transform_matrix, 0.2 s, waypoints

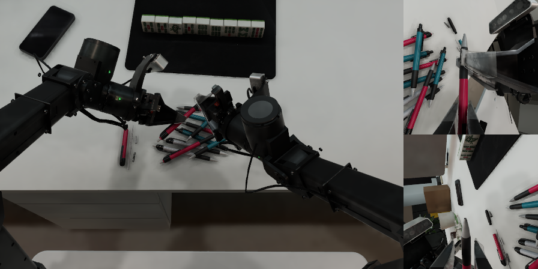R 349 -2 140, 65 63 -42, -30 -29 -91, 22. L 318 46 141, -6 -87 -48, -40 -42 81, 10. Camera 0 1 850, 37 0 -93, 0 -100 0
right matrix: 0.696 -0.298 0.653 0.349 -0.718 -0.294 0.631 -0.002 0.004 -0.908 -0.419 0.140; gripper: 0.022
left matrix: 0.912 -0.404 -0.065 0.318 -0.247 -0.418 -0.874 0.046 0.326 0.813 -0.482 0.141; gripper: 0.010

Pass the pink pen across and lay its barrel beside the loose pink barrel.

right matrix: 0.697 -0.298 0.652 0.349 -0.717 -0.294 0.632 -0.002 0.003 -0.908 -0.419 0.140
left matrix: 0.912 -0.405 -0.065 0.318 -0.247 -0.418 -0.874 0.046 0.327 0.813 -0.481 0.141; gripper: 0.000
